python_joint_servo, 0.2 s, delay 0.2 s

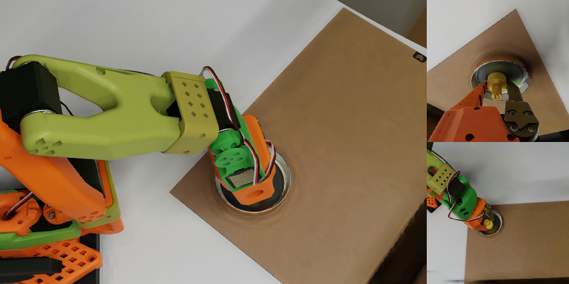R joints -11 -16 53 37 92, 176 40 19, 26 5 -96, -19 98 0, 23. Camera 119 -178 536, 3 45 -89, 100 -8 -1
arm.servo_j([-0.201, -0.276, 0.922, 0.647, 1.602])
arm.gripper.move(0.023)

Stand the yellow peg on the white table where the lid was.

arm.servo_j([-0.204, -0.321, 0.911, 0.702, 1.599])
arm.gripper.move(0.000)
